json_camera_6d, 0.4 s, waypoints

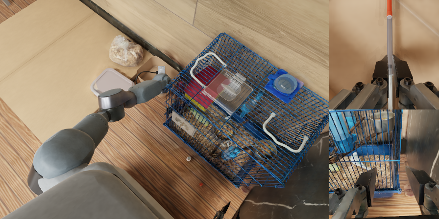R 265 379 751, 60 -48 64, 75 62 -24, 41. L -18 -189 1330, -1 -14 99, 100 -3 1, 6. Camera 1197, 0 -36 -93
{"right": {"position": [0.265, 0.379, 0.751], "rotation": [0.280, -0.625, -0.729, 0.748, 0.618, -0.242], "gripper": 0.041}, "left": {"position": [-0.018, -0.189, 1.330], "rotation": [-0.026, -0.989, -0.144, 1.000, -0.027, 0.007], "gripper": 0.006}}

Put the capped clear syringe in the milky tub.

{"right": {"position": [0.265, 0.379, 0.751], "rotation": [0.280, -0.625, -0.729, 0.748, 0.618, -0.242], "gripper": 0.040}, "left": {"position": [-0.019, -0.187, 1.337], "rotation": [-0.030, -0.989, -0.143, 0.999, -0.031, 0.007], "gripper": 0.018}}
